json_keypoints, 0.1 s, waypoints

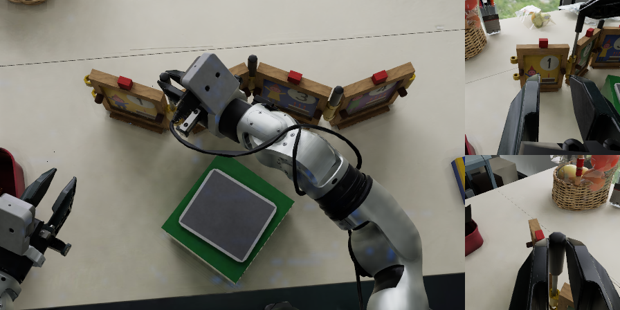R 404 80 203, 60 75 -26, 78 -63 -1, 12. L 280 217 200, 87 -44 -20, -45 -89 1, 25. Camera 85 14 946, 28 -2 -96, -6 -100 0
{"right": {"points": [332.1, -10.5, 235.2, 391.7, 90.0, 203.7, 417.0, 69.7, 203.3]}, "left": {"points": [174.7, 270.3, 224.5, 269.5, 197.4, 200.1, 289.6, 237.3, 199.8]}}

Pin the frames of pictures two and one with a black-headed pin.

{"right": {"points": [333.3, -7.6, 226.3, 396.7, 90.0, 195.5, 412.5, 77.7, 195.5]}, "left": {"points": [175.0, 269.9, 225.1, 269.4, 196.4, 200.8, 289.8, 236.2, 201.0]}}
